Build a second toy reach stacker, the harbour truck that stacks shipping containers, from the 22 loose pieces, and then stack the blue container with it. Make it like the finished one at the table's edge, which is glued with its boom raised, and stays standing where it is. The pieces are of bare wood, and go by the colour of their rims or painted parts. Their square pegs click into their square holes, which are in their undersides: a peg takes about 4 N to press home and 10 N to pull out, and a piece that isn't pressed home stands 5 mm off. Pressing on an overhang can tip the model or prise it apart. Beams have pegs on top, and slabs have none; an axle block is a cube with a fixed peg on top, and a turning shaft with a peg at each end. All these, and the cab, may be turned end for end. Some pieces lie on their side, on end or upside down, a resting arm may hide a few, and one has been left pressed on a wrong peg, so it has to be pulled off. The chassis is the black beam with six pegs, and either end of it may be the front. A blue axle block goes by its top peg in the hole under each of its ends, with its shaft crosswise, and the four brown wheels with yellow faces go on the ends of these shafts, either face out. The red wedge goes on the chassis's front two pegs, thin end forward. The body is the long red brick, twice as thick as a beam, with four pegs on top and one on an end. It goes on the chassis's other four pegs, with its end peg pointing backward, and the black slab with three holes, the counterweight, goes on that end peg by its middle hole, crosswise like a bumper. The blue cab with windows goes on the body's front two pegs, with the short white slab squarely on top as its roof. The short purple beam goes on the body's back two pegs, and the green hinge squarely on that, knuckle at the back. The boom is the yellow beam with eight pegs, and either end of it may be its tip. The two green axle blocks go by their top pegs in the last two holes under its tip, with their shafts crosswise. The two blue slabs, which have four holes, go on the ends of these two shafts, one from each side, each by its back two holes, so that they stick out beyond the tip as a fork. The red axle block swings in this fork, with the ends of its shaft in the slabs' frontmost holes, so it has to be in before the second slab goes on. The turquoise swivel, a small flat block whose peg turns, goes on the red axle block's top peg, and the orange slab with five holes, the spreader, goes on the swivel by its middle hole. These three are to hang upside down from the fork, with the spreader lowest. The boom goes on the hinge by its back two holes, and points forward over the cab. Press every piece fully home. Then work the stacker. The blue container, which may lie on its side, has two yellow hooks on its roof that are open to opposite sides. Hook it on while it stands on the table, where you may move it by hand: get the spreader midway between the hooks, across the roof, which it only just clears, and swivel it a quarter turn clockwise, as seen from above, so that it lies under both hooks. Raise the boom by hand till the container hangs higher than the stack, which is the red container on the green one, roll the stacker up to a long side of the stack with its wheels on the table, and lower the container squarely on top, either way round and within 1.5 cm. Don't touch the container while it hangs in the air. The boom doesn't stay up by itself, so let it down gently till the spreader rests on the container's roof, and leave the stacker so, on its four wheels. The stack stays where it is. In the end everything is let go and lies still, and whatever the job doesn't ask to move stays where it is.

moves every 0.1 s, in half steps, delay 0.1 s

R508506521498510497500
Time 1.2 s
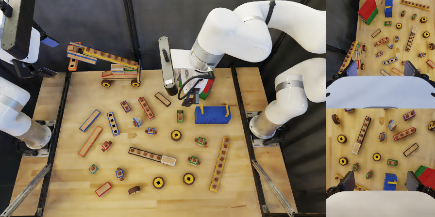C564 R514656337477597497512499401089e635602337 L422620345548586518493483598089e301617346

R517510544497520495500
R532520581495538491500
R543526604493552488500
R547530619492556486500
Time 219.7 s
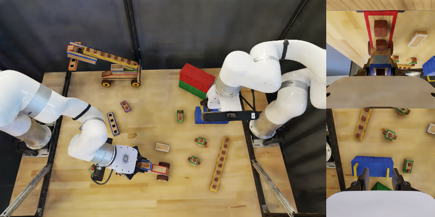C564 R549691338500600501600500505043e654612325 L479721289570571491487501401031e376605323

L496508500
L496508500
L494508501
L494508501
L494508501
L494508501
L494508501
R485512495500490500507 L496504500500500500514
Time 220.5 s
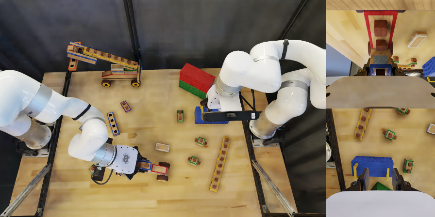C564 R549691338500600501600500505043e653612325 L479721289570571491487501401031e377605323

R472524489500480500507 L500500500500500500514
R449548477499462498505 L502498499500500500511
R427566467499448498500 L504494500
R425578461500444493500 L502484499
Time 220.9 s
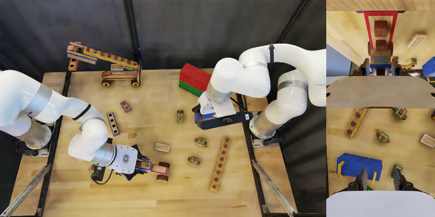C564 R539697335498600501596502528049e644607329 L479721289570571491487501401044e376605323

R423580460500442493500 L500472500
R420580459498442497500 L490456503499500503500
R418580460498442497500 L479446503501500506500
R418580460500444496500 L474460511502498508500
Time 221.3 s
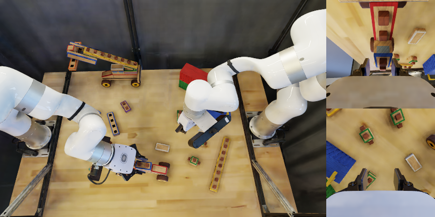C564 R521713327498600501574500567049e617601337 L478714288568573491486501401044e372603323

R416580457500442496500 L467482515499496510500
R419580457498442497500 L462494511500498512500
R418578460498446497500 L463498504501500513500
R439574471499462498500 L460500503501498513500
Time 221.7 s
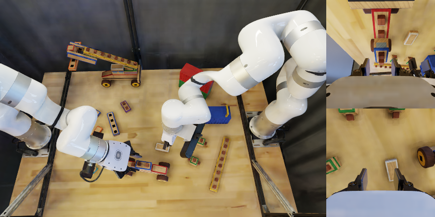C564 R503728319499600501537499593049e590605342 L472710290562578492486501401044e362600325

R456570477497474499500 L457502502500498512500
R483552491499486498500 L446500499502500515500
R496532498 L437500503502500520500
R501514502 L424500501501500525500
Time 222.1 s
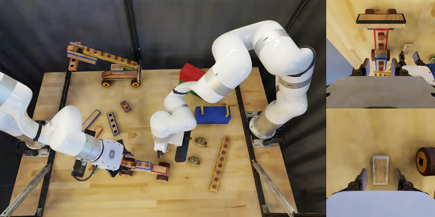C564 R496740315499600500520500598049e575612344 L462710291552585494487501401044e353599328

R501506502 L416500508503500528500
L396496506503500533500
L379494507503498540500
L379492504503500540500
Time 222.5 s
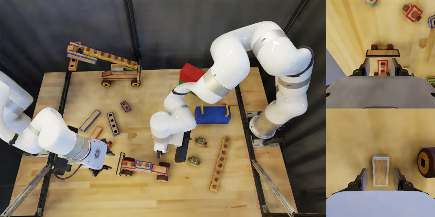C564 R496741315499600500520500598049e575613344 L444712292532595497487502401044e342599335

L385492506502500538500
L413494503501500530500
L444496500501500518500
L475498501501500509500
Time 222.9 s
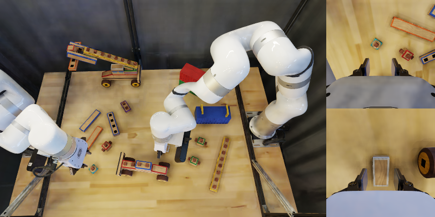C564 R496741316500600501520500598049e575613344 L418711294502600500487500401044e333601343

L496498500
hold
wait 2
R500506500
R500514500
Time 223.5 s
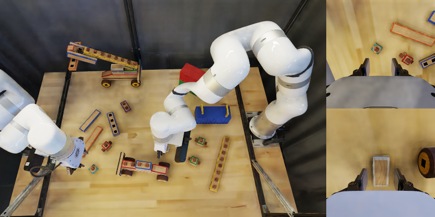C564 R495742316499600501520500598049e574613344 L416711294499600500487500401044e333602344

R500518500
R501518502
R501514502
R503510501
